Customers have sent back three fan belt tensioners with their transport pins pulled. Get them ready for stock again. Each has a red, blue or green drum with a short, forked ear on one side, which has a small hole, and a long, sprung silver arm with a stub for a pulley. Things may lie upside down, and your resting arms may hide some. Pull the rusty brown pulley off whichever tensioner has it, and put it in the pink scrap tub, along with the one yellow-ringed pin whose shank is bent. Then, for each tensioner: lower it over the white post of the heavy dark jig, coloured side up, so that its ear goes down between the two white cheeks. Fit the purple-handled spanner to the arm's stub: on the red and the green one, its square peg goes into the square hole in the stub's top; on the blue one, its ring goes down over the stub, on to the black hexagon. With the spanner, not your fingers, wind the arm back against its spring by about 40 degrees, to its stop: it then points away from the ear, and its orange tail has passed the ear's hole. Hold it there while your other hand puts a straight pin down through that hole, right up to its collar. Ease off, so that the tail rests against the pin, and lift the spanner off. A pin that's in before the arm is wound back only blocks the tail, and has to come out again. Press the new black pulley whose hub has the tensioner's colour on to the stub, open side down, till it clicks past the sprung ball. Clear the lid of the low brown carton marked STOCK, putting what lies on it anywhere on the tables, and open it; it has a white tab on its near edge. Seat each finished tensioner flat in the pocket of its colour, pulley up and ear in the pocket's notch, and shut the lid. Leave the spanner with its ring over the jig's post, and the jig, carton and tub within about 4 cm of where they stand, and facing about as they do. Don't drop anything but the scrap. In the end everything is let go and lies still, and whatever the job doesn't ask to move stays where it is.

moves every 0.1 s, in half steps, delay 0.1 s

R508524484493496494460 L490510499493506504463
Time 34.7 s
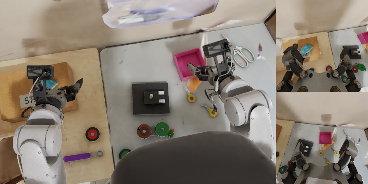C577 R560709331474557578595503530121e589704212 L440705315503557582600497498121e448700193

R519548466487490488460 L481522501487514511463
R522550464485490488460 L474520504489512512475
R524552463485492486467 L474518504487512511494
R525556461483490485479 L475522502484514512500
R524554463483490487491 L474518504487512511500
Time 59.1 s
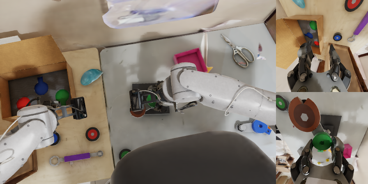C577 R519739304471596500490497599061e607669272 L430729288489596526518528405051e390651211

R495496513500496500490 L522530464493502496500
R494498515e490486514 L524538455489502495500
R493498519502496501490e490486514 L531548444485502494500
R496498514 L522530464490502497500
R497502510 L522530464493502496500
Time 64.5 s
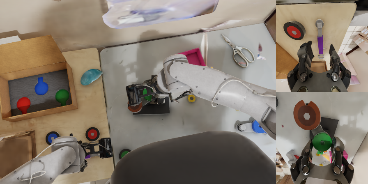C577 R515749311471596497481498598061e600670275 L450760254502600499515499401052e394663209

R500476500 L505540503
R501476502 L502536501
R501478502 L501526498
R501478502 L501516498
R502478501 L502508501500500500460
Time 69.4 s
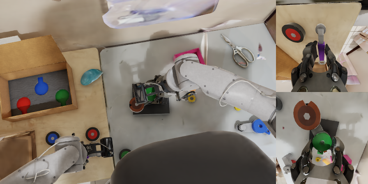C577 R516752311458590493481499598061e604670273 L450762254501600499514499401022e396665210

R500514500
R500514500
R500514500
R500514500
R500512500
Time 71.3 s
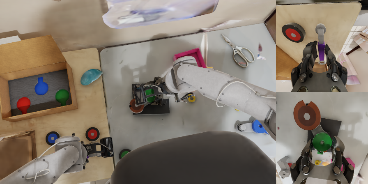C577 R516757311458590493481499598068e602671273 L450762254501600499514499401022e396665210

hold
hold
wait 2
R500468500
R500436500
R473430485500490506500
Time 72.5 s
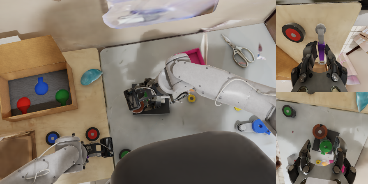C577 R506744305454588486470500595077e601668275 L450762254501600499514499401022e396665210

R485500486499494502500
R487502488498496501500
R487500488498496501500
R487500488e494490509
R487500486499496502500e494488509
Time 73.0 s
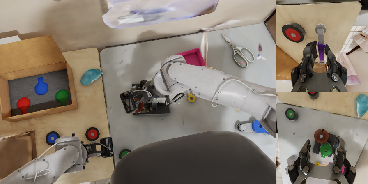C577 R503744302453587483467500594077e599668276 L450762254501600499514499401022e396665210

R493498494
R497498497
hold
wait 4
R501516498
R499532498498498499500
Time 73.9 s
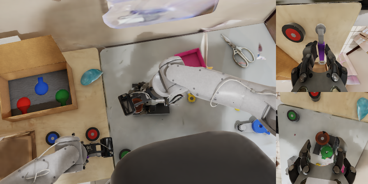C577 R501744301453587483465499594077e598667277 L450762254501600499514499401022e396665210

R501540496
R502536499
R502526499
R502520499
R501512498500502500460
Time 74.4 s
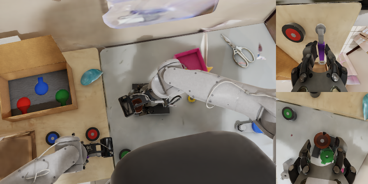C577 R501751301453586482464500593077e596669276 L450762254501600499514499401022e396665210

R502506499500502500460e501492504
R502504499498500499460e500490506
R504502501500500500460
R503502503500500500460
R504502501500500500460
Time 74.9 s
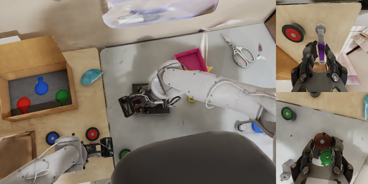C577 R501752300453586482464500593056e596669277 L450762254501600499514499401022e396665210

R504490501
R503476503
R501466502
R501464502
R499478502
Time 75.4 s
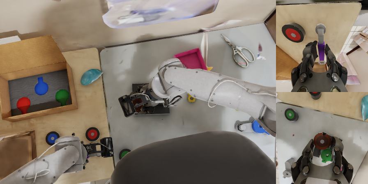C577 R501748300453586481464501593056e597667277 L450762254501600499514499401022e396665210

R497490503
hold
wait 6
R524494519500506500490
R548492537500512500490
R561490551500516500490
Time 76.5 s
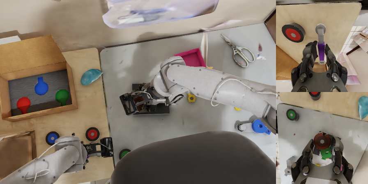C577 R504745302452586483466500594056e600666277 L450762254501600499514499401022e396665210

R538494530500508500490
R538494530500508500490
R548492537500512500490
R563492552500514500490
R539496533500508500490
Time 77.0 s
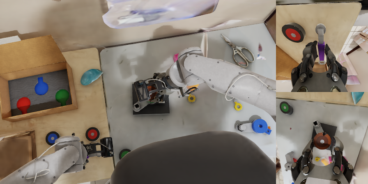C577 R516743312450586487475500597056e607663275 L450762254501600499514499401022e396665210

R539496533500510500490
R548494537500512500490e522480495
R564496550500514500490e526476494
R565502550500514500490
R565510550500516500490
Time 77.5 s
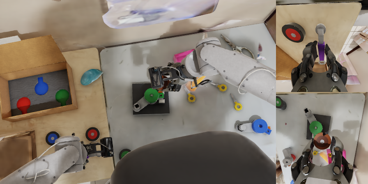C577 R527742321448585492485501599056e612660274 L450762254501600499514499401022e396665210

R562512547500514500490
R561518545500514500490
R561526545500514500490
R561530543498514499490
R537518524498510499490
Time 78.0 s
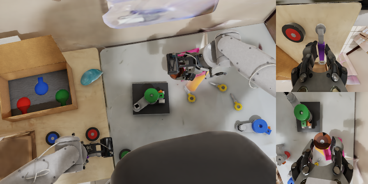C577 R542745333447585498497500600056e615659273 L450762254501600499514499401022e396665210

R533518523499508502490
R543522534499510504490e492496508
R561532543498514499490e487496511
R537518526501508498490
R529516522500506500490
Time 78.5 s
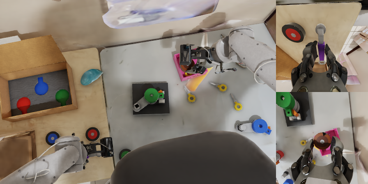C577 R553750341445584503506501600056e613660274 L450762254501600499514499401022e396665210

R533518525499508502490
R540524527498510499490
R528520518498506499490
R517516513498504499490
R509520504e480498511
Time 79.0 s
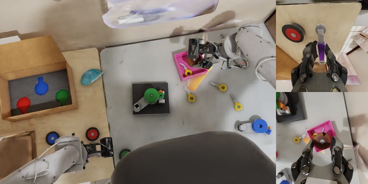C577 R560753347444583506512501599056e610661275 L450762254501600499514499401022e396665210

R502524499e480498511
R504520499
R501516502
R500518500
R499522496
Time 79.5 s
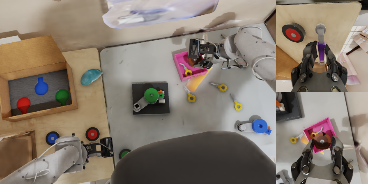C577 R561757348444583507513501599056e606662277 L450762254501600499514499401022e396665210

R501520496
R501512496500500500522
R499508496500500500522
R502504494498500499518
R503504497
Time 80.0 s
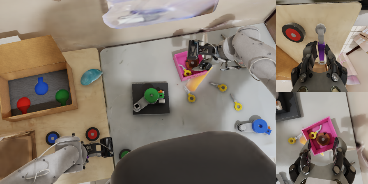C577 R561759348444583507513501599075e604663277 L450762254501600499514499401022e396665210

R503504497
R501504498
R499504498
hold
hold
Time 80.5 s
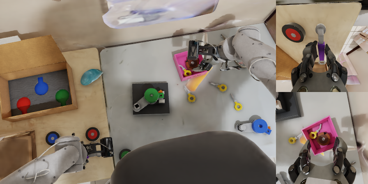C577 R561760348444583506513501599077e604663277 L450762254501600499514499401022e395664210

hold
hold
R486474484498500508481 L515474512501496488490
R471450468495500517481 L530450527505494474490
R465444460495500526488 L532440537508494471490
R464458457495500528500 L527444532505494472490
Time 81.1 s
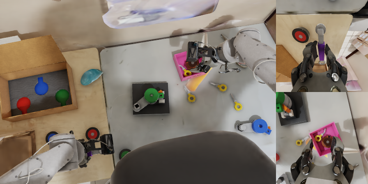C577 R557754343438578504512505599059e609662275 L455756257513599500517498401022e394661209

R472476466497498520500 L519460523503496480490
R470478463494498521500 L517460523504496478490
R462470457493498527500e519494491 L526452526503496472490
R470478463494498521500e514492495 L517460523503496480490
R474480464494498521500 L519460523504496478490
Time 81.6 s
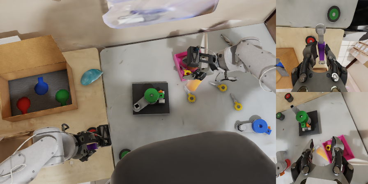C577 R547747333422562499509513599058e616661271 L461745263535594504520496402022e390655206

R463470459494498530500 L526452526504496470490
R473480462494496521500 L517462523504496478490
R471480461494496521500 L517462523501496480490
R462470457494498530500 L526452526501496471490
R471480461494498523500e500500500 L516462525504496478490
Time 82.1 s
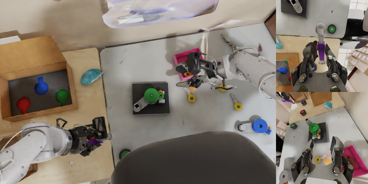C577 R538741323410543494502518598058e617662269 L467734268555583506522493403022e389651205

R481488470496498515500e497496505 L517460523502496476490
R477484476496496515500 L528446526502496468490
R482488483497496512500 L515464522501496480490
R482492481497498510500 L517466521501498482490
R479484478498498514500 L528450526501498471490
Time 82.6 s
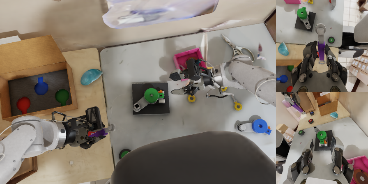C577 R532737316405529491497522597058e617663269 L472724274572569509523489403022e389650205

R484488481497498512500e494494507 L521462522501498480490
R484490481497498510500e491494510 L524470527499496481490
R477484477499496512500 L540458535499496471490
R472480472496496515500 L550462546500496467490
R473484470496498515500 L551476551500496467490
